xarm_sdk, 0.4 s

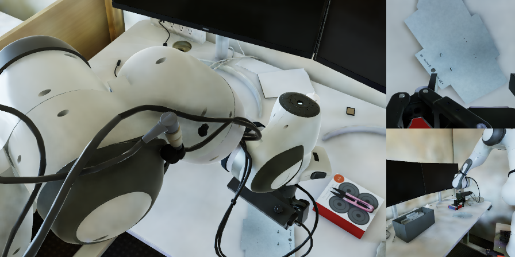R 456 -305 74, -1 1 -100, 33 94 0, 88. Camera -72 -336 915, 62 25 -74, 38 -93 0
arm.set_servo_cartesian([456.1, -305.1, 74.3, 179.8, -0.9, 160.8])
arm.set_gripper_position(850)

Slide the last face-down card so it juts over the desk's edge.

arm.set_servo_cartesian([455.3, -344.4, 50.0, 179.9, -0.2, 136.9])
